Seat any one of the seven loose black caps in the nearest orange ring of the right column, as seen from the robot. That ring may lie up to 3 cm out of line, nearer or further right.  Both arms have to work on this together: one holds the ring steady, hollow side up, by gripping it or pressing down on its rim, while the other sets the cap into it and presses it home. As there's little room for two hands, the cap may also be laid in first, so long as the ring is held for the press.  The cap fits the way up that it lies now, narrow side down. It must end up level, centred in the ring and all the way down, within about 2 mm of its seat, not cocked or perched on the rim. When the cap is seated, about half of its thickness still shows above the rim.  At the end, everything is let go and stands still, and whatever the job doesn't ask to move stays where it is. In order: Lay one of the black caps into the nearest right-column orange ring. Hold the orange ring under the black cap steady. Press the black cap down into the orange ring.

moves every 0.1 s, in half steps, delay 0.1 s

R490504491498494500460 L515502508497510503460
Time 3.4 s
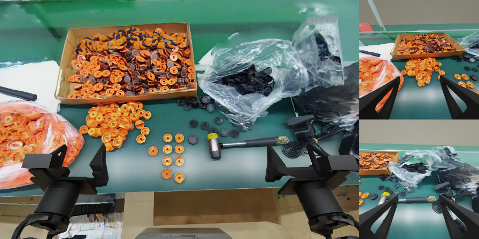C566 R562606279497535594600498504089e559597120 L441606279500536593600501499089e446597120

R481504487498488500460 L530504514492522506460
R467508477499482498467 L543504525491532510463
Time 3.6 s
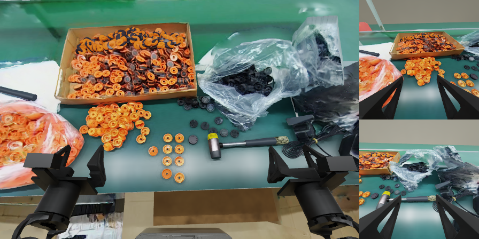C566 R560607278495536593600499506065e560597119 L443607279503538592600502496066e444597121

R464508470499482498487 L551504534491536510484
R459510467497480497500 L557506537489536510500
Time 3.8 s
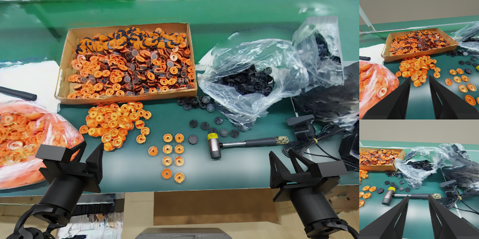C566 R556609275489537592599499512042e563595117 L447607281513542590599505484039e437599125

R459510467497480497500 L555506537489536510500
R460510469499480498500 L555504537491536512500
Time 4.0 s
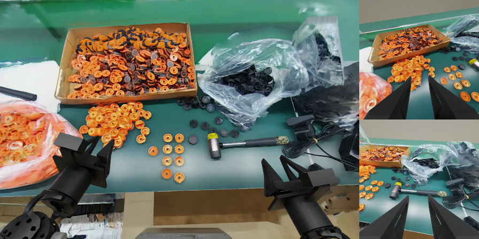C566 R552611271483539590598499519041e566594114 L454609285523546586596506472038e429600131

R460508469499482498500 L553504536491536512500
R460510469497482497500 L553504536491536512500
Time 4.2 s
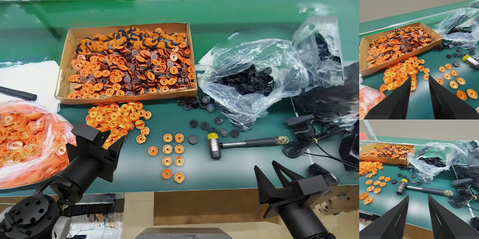C566 R547612268477540589597499526041e569592112 L460610288531551580591508459038e423600139

R458508471499480498500 L550504537491534512500
R460510471499480498500 L550504539491534512500
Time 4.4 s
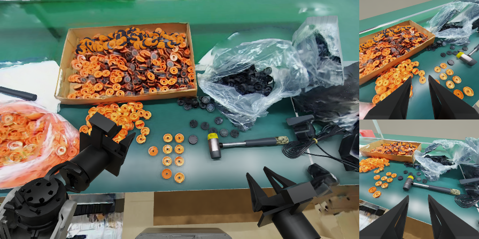C566 R542614265471541586595499532041e571591110 L466611291539555574585509448038e416600148

R460510471499480498500 L550504539489534510500
R460512469497480497500 L550502539489536510500
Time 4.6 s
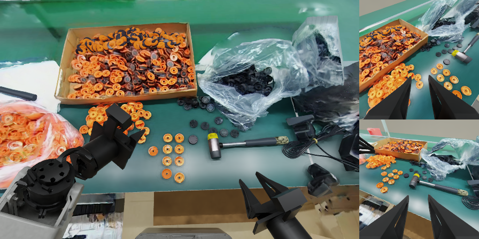C566 R538616261465542584592499539041e574590109 L472612294546559566577509437038e411600157

R460510469497480497500 L549502541491536512500
R462510472499480498500 L551502542491536512500e461472620
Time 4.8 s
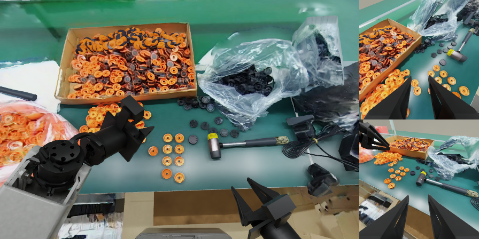C566 R534617259461543581590499544041e577589108 L476612296551562560571509430038e408599165

R459510473499480498500 L555504543489538512500e470468627
R458514477499480498500 L559506546489540512500e481464633
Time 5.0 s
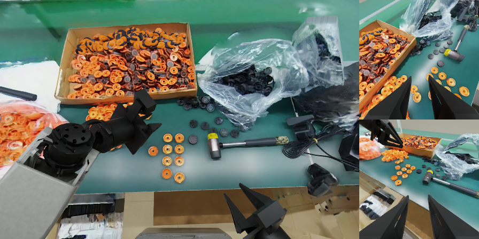C566 R528619254454545576586500552041e580588108 L483613299556566550561508421038e404596177

R458516479497482497500 L560508548488542514500e490460638
R456518485499482498500 L564512547488544514500e501456643
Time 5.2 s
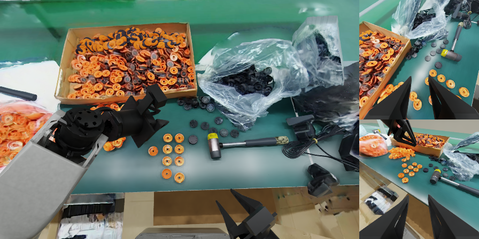C566 R523621251449546572582500558041e582587108 L487614302559570541552507415038e403594186

R455516491499480498500 L571516547486548515500e514452648
R458522504499480498500 L569520544486550515500e522448648
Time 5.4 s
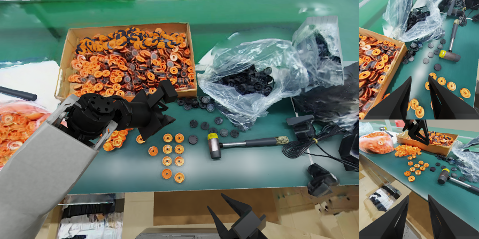C566 R519622249445547569579501562041e584587109 L491615304560572535545506411038e403592192

R463520517499480498500 L569524544483552516500e533446647
R474516529500490498500 L559532536489540512500e538462611
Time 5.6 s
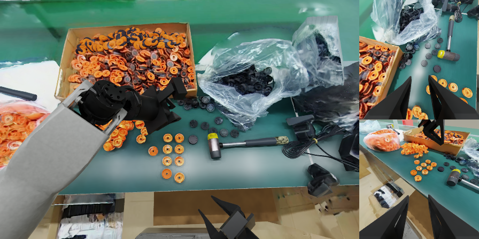C566 R513626248439548563573502569041e586589113 L496618306561576524533503405038e404589203

R487510534 L553534526494526509500e541480574
R491506527 L542532515497514503500e536496538
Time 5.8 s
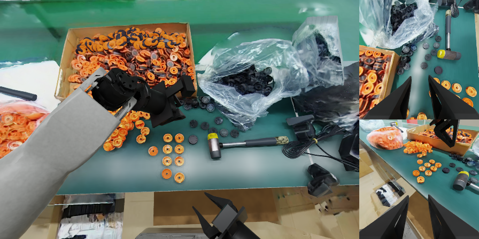C566 R510628250437549560570502571041e586591117 L500621309560579515522501403038e406586211

R489504520 L528522503
R491502518 L517524488
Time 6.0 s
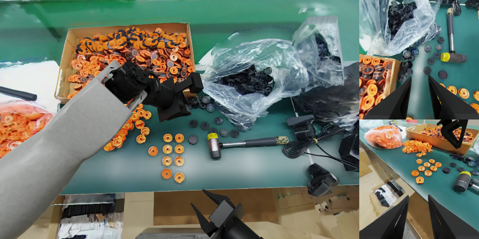C566 R509629251437549560570502571041e585592118 L504623312560579513519502402038e410585215

R495500521 L509524488
R497500520 L509520490
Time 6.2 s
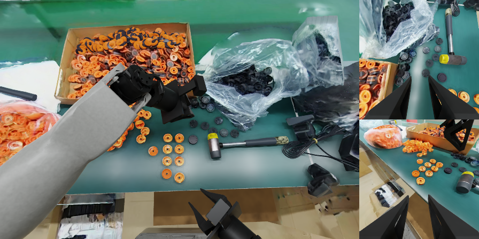C566 R508630252437549560570502571041e584593119 L506625311560579512518501402038e411586215

R496498517 L508518492
R496498517 L508520492
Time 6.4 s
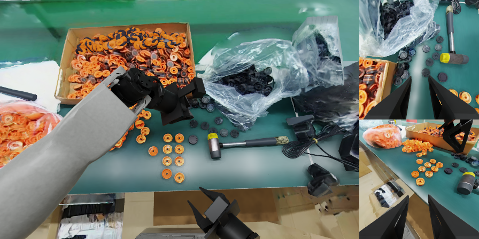C566 R508631253437549560570502571041e583593120 L505626311560579512519501402038e411586214

R494500517 L511518490
R498498516 L511516490
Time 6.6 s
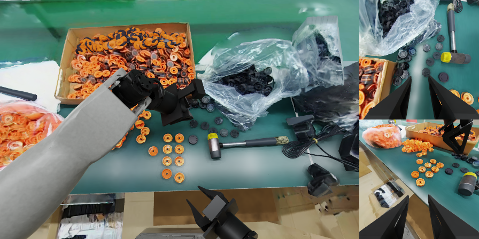C566 R507632253437549560570502571041e583594121 L505628311560579513519501402038e411587214

R501496513 L508510492
R503492511 L505506495
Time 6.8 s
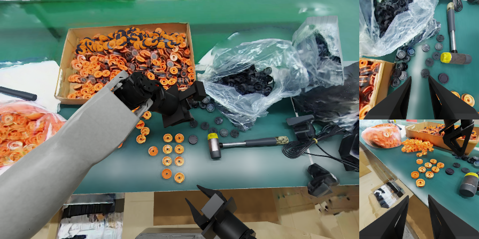C566 R506632254437549560570502571041e582595121 L506629310560579512519501402038e412587214

R502494509 L503502495
R502494509 L503502495
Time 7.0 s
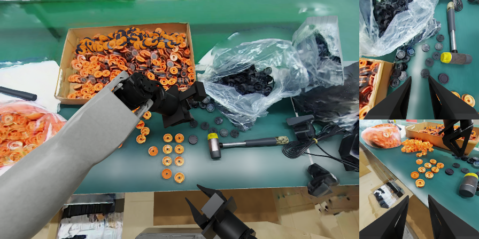C566 R506632254437549560570502571041e582595122 L506629310560579512519501402038e412587214

R503496505 L505502495
L503502495
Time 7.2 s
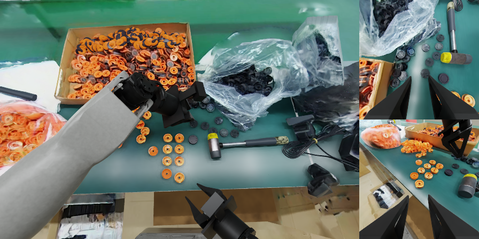C566 R506631255437549561570502571041e582595122 L506629310560579512519501402038e412587214

L503502495
L503502497
hold
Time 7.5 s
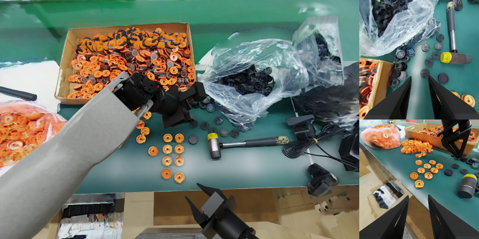C566 R506631255437549561570501571041e582595122 L506629310560579512518501402038e412587214

hold
hold
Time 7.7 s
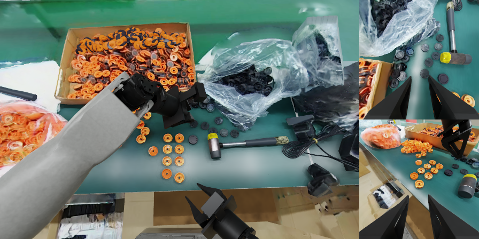C566 R506631255437549561570501571041e582595122 L507629310560579512518501402038e412587213

hold
L508512494
L515524491
L516530487
L514526487
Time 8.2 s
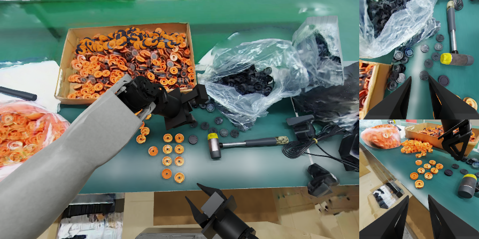C566 R506631255437549561570501571041e582595122 L508632309560579512518501402038e413588213

L508518492
L504512499
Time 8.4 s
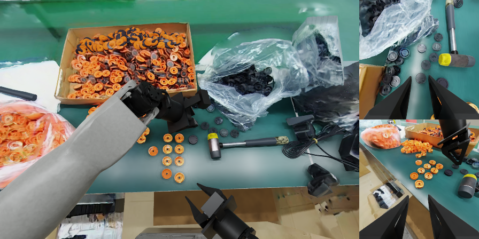C566 R506631255437549561570501571041e582595122 L510634307560579511518500402038e414589212

L502512499
L502512499
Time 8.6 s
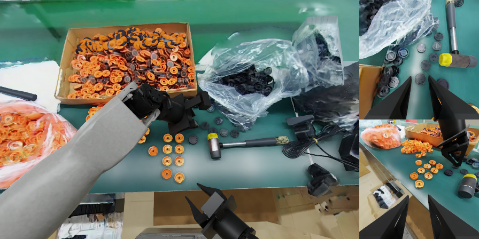C566 R506631255437549561570501571041e582595122 L510635307560579511518501402038e415589212

L503516497
L503518497
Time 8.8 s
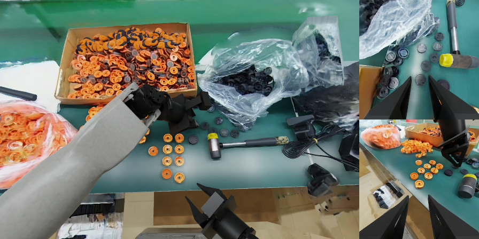C566 R506631255437549561570501571041e582595122 L510636307560579512518501402038e415590212

L503514497
L500506498
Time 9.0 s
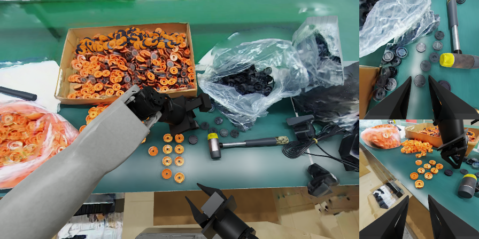C566 R506631255437549561570501571041e582595122 L511637307560579511518501402038e415590211

hold
hold
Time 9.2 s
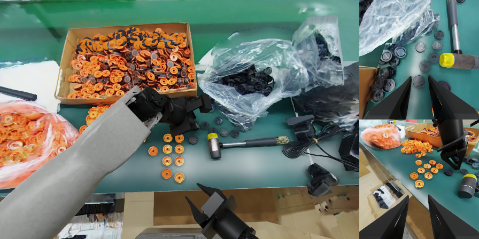C566 R506631255437549561570501571041e582595122 L511638306560579511518500402038e416590211

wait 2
L498500501500498500481
L500500502500498500481
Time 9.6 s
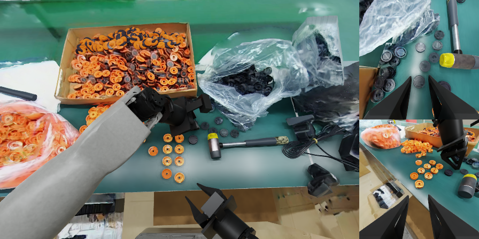C566 R506631255437549561570501571041e582595122 L511638306560579512518501402034e416590211

L500502500500500502489
L500500500500500500494
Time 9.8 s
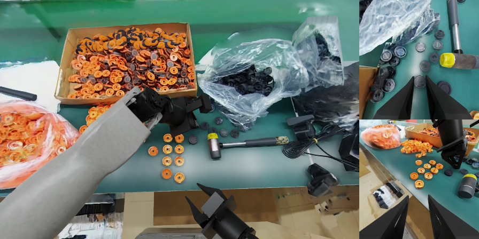C566 R506631255437549561570501571041e582595122 L511638306560579512518501402025e416590211

L500498502500500500494
L500500500500500500494
L500476502500504500504
L500452498500510500500
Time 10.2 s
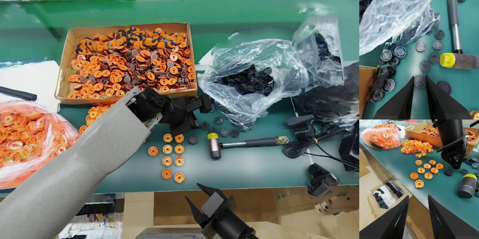C566 R506631255437549561570501571041e582595122 L511638306560579511518500402025e416590211

L486434476500516500500
L469424461504516501500
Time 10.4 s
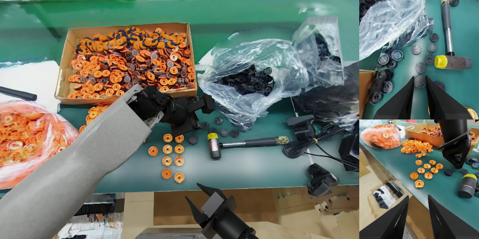C566 R506631255437549561570501571041e582595122 L512634304561579507513499401025e414589212

L452452447501514502500
L449480440501512502500
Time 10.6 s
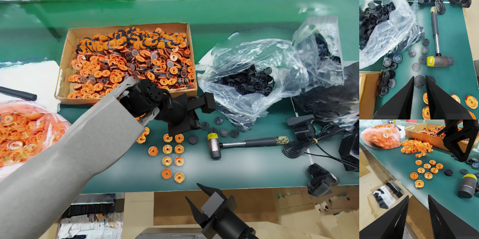C566 R506631255437549561570501571041e582595122 L510625300561579505507501400025e409587212

L461496443500510500500
L465500435498512500500
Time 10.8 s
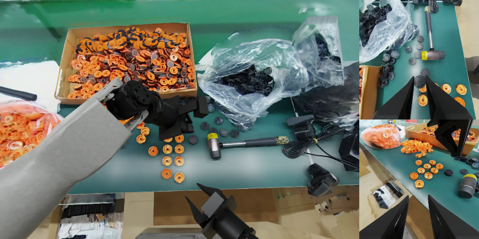C566 R506631255437549561570501571041e582595122 L505623295561579504504502400025e403585209

L463496435498514500500
L465492442500512500500
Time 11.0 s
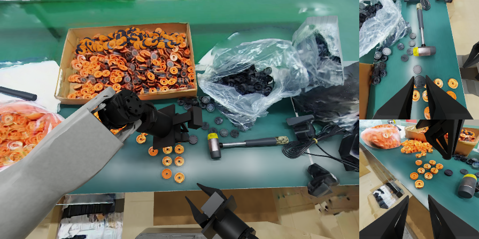C566 R506631255437549561570501571041e582595122 L502623289561579501500501400025e398585206

L461496443500510502500
L463498435498512501500
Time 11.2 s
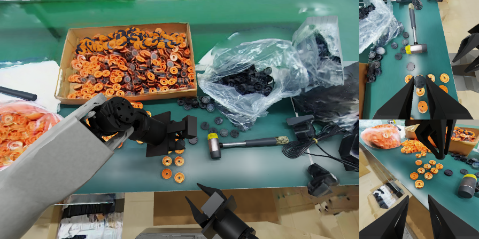C566 R506631255437549561570501571041e582595122 L499623284561579499496502400025e394583203

L468498438498512500500
L472506446500510500500
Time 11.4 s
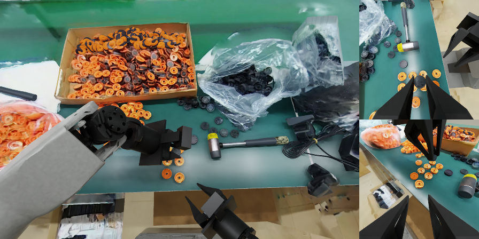C566 R506631255437549561570501571041e582595122 L496622277561579495491501400025e390582200

L481512452500510500500
L488512458500510500500
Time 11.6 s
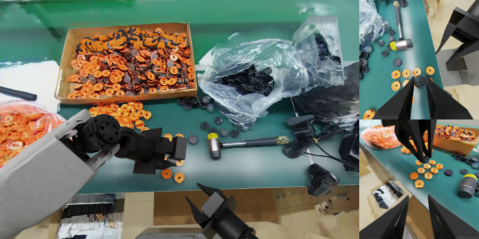C566 R506631255437549561570501571041e582595122 L494623274560579494489501401025e387581197

L491508469500508500500
L499512479
